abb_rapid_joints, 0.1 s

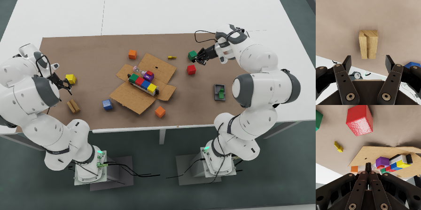R joints -62 -1 56 -129 56 118 62, 533 -286 149, 12 70 -70, -99 17 0, 0. L joints 58 -2 -38 -131 -7 98 -8, 335 536 86, -44 -30 -85, 58 -81 -1, 68. Camera -234 -6 1111, 43 -3 -90, -5 -100 1
T_ROB_R: MoveAbsJ [-62.1,-1.2,55.6,-129.3,56.5,117.5,61.9], vmax, fine, tool0;
T_ROB_R: g_MoveTo 0.3;
T_ROB_L: MoveAbsJ [57.8,-1.9,-37.6,-131.1,-6.5,98.5,-8.5], vmax, fine, tool0;
T_ROB_L: g_MoveTo 68.1;

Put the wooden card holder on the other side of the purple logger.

T_ROB_R: g_MoveTo 0.0;
T_ROB_L: MoveAbsJ [58.0,-1.3,-37.8,-131.3,-6.5,99.0,-8.1], vmax, fine, tool0;
T_ROB_L: g_MoveTo 67.7;
